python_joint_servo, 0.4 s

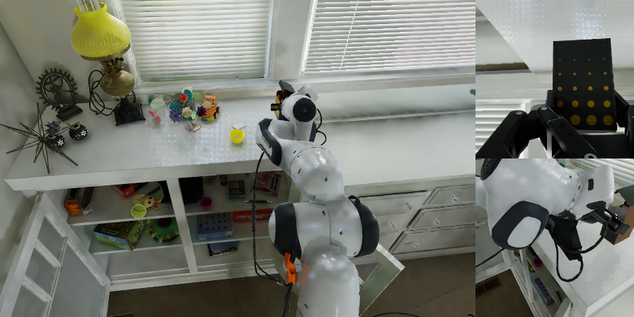R joints -27 30 2 -83 4 171 -5, 802 -388 104, 77 -34 -54, 41 91 0, 59. Camera -16 192 793, 64 -29 -71, -41 -91 1
arm.servo_j([-0.472, 0.526, 0.029, -1.450, 0.071, 2.977, -0.082])
arm.gripper.move(0.059)

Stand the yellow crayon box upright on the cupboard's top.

arm.servo_j([-0.459, 0.796, -0.016, -1.064, 0.048, 2.894, -0.044])
arm.gripper.move(0.020)
